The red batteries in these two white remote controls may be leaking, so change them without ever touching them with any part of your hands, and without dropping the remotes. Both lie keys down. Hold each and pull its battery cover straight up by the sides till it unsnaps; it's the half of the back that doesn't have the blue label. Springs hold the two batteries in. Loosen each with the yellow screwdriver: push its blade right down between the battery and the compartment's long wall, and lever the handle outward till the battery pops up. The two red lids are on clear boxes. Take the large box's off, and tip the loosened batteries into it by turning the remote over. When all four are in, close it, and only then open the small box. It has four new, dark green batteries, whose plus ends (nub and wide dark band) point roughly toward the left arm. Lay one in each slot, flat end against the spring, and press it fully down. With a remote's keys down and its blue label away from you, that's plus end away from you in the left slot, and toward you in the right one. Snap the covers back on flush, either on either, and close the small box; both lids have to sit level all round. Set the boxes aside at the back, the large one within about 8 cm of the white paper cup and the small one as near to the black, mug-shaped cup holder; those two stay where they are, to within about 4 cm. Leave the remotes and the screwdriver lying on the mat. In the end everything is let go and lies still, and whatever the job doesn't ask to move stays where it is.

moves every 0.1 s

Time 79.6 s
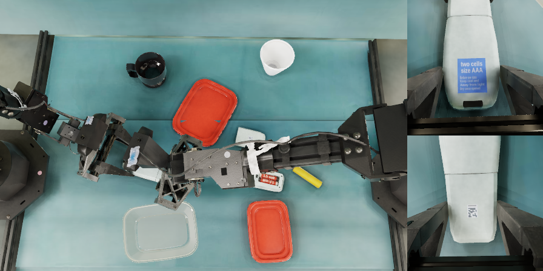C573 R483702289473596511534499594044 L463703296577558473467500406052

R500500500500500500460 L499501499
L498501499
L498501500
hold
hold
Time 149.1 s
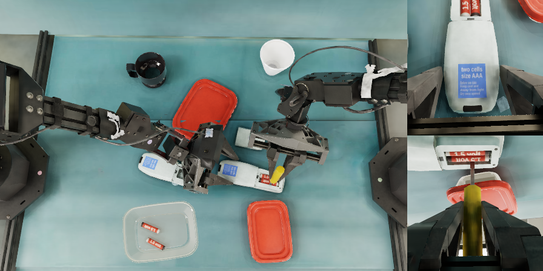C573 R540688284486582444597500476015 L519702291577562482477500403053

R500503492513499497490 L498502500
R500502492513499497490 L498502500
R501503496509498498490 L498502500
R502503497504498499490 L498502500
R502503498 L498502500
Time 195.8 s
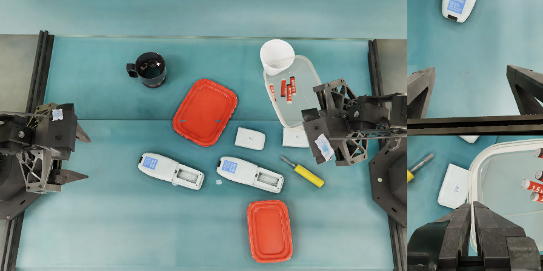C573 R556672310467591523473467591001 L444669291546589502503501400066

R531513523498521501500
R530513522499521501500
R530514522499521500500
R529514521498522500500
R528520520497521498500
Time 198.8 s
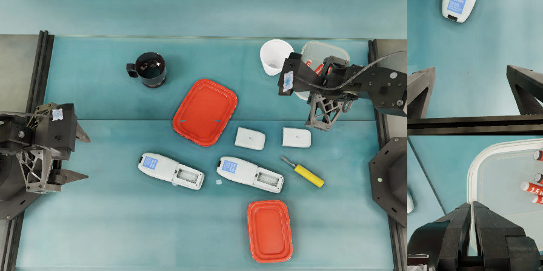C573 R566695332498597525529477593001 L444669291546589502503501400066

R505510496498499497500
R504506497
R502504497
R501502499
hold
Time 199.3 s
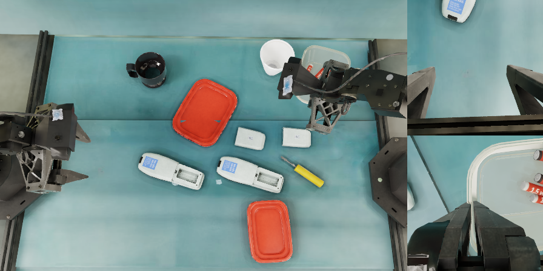C573 R567697331500597523528478593001 L444669291546589502503501400066

hold
hold
R500500500500500500520
R500500500500500500520
R500500500500500500515
hold
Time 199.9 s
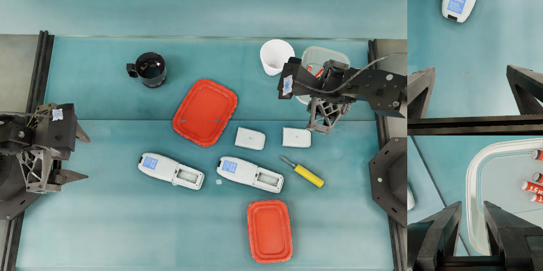C573 R567697331500597523528478593020 L444669291546589502503501400066

hold
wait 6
R499487499500500502500
R497474498501500503500
R492465502503498511500
R487463506505496517500
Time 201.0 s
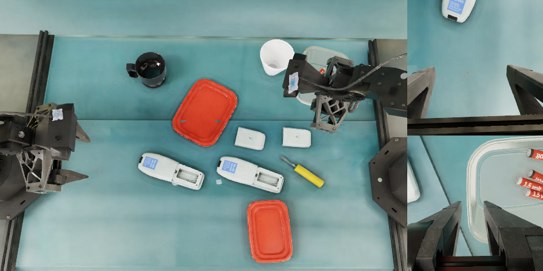C573 R566690330493597524526478594020 L444669291546589502503501400066

R490474507504498514500
R497488505502501507500
R500496502
R501498502
R501498502
R502499502
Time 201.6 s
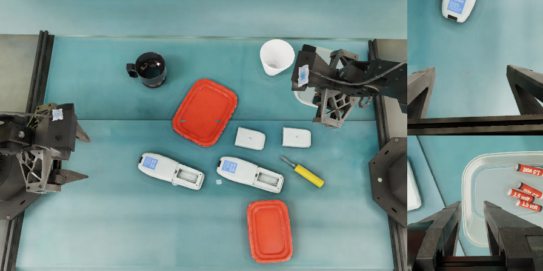C573 R564685331484595527527478594020 L444669291546589502503501400066

R501498502
hold
hold
hold
R489498497499493497500
R479497494497485494500
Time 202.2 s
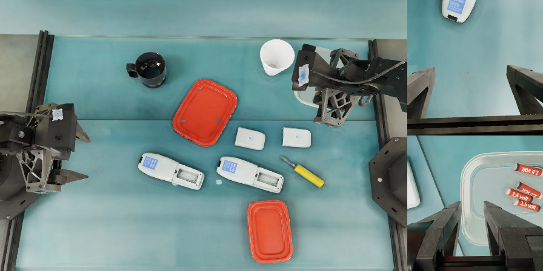C573 R564685331485596525523478595020 L444669291546589502503501400066

R470498493496480493500
R466500491495479494500
R465502491495479494500
R464503491495479495500
R464503490495479495500
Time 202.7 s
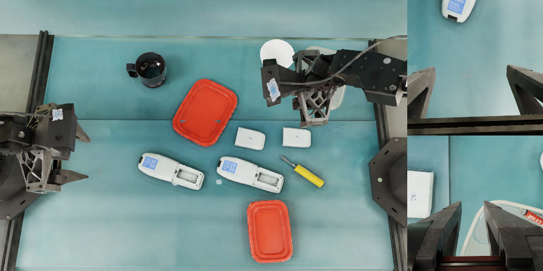C573 R551686329488598514489485598020 L444669291546589502503501400066

R464503491495479496500
R463502490495479497500
R463502490495479497500
R463502490494479498500
R463502489494478499500
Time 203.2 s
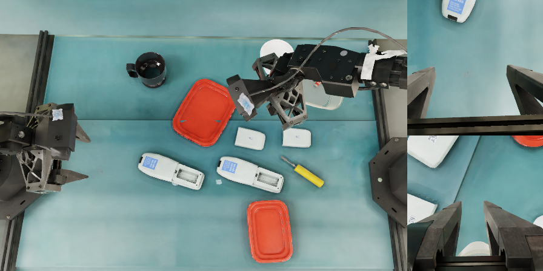C573 R536688326491600503456494590020 L444669291546589502503501400066

R463502489494478500500
R463502489494479500500
R463501488494479501500
R463500488494479502500
R463500487494479503500
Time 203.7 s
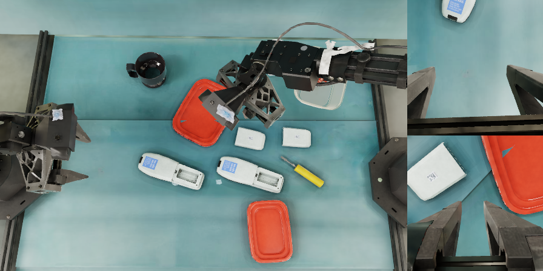C573 R522690323492599491429501571020 L444669291546589502503501400066

R467499489495481504500
R474498490496486503500
R478497491497488503500
R480497491497489503500
R482497492497490503500
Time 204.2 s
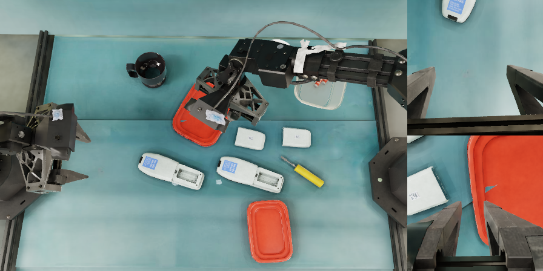C573 R513692321491598484416501555020 L444669291546589502503501400066

R484497493498492503500
R486496493498493503500
R487495493499494503500
R490497493499496502500
R493500494
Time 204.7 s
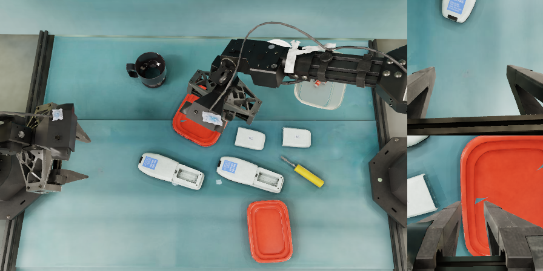C573 R509693320490598481412501548020 L444669291546589502503501400066

R495501494
R494498494
R496497495
R496496494
R496496495
R496496495
R496496495
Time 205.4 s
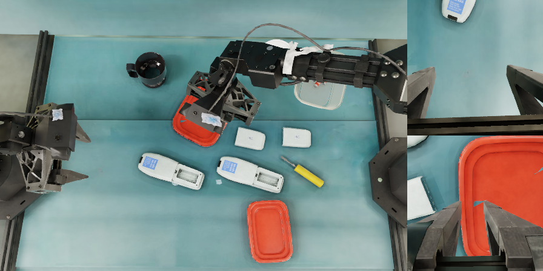C573 R509694319490598481412500548020 L444669291546589502503501400066

R497496495
R497496497
R498497499
R499498500
R499498501
R500498500
hold
R503503498505501497500
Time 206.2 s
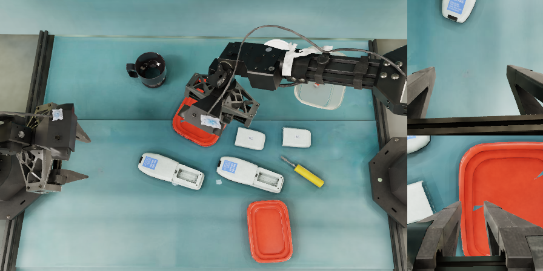C573 R508693318490598481412500547020 L444669291546589502503501400066

R506509496510500495500
R507512493513500493500
R510514492514499492500
R508515495509499495500
R506516499504499497500
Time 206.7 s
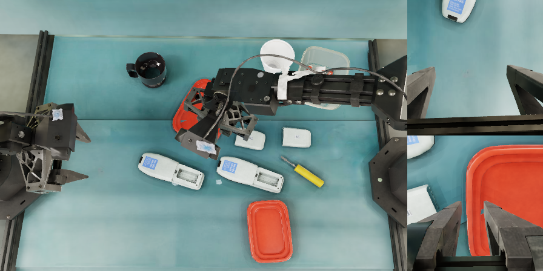C573 R509697315497600496411499546020 L444669291546589502503501400066

R505514502
R505514503
R506515503
R506515503
R506515502
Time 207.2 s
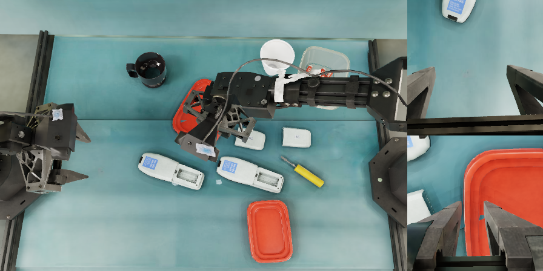C573 R508700316497600497411499546020 L444669291546589502503501400066

R507514502
R507514502
R506513502
R506513503
R507512503
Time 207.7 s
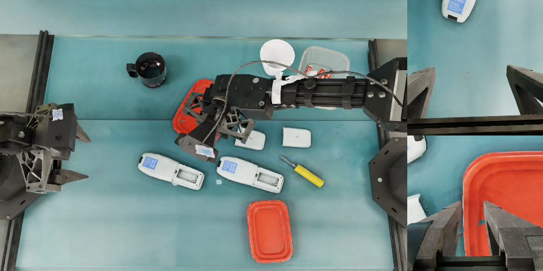C573 R508702316497600497411499546020 L444668291546589502503501400066

R508512503
R508510502
R507509502
R507508502
R507508502
R507508502500501498489
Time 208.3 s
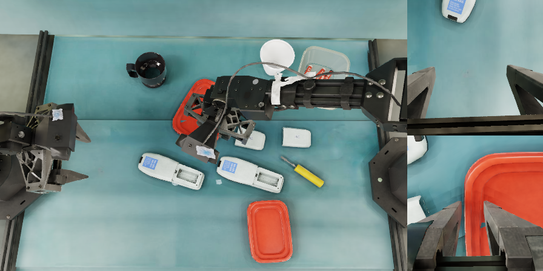C573 R509704315498600497411499546018 L444668291546589502503501400066

R505506502500501498489
R503503503501501499493
R502502502
R502502501
hold
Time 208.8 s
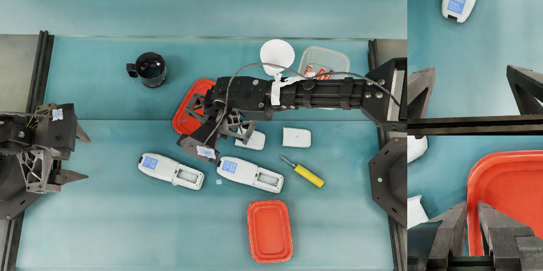C573 R510704316498600498412500547009 L444668291546589502503501400066

R501501500500500500491
R501501500500500500491
R500501501500501500493
R500501501500501500493
R501501501500500500493
hold
hold
R501502501
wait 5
R500493501
R500485501
R504466503501496504493
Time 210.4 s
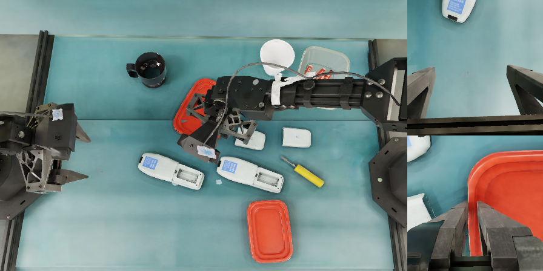C573 R511704316500600497411501546008 L444668291546589502503501400066

R506447504503492509493
R508432506505489515493
R511428506506488516493
R523438509506489514493
R534448513506490511493
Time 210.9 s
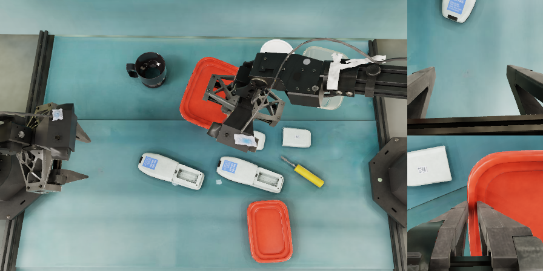C573 R518680319484599503406484531008 L444668291546589502503501400066

R539467514505493507493
R539482513503496503493
R537492512502497501493
R536494512502498501493
R537494512503499501493
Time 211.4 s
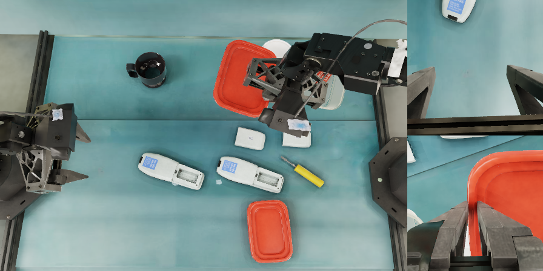C573 R536675325482598506405481525008 L444668291546589502503501400066

R537495512503499501493
R536495512503499502493
R537496513503499502493
R537497513503500501493
R537498513503501501493
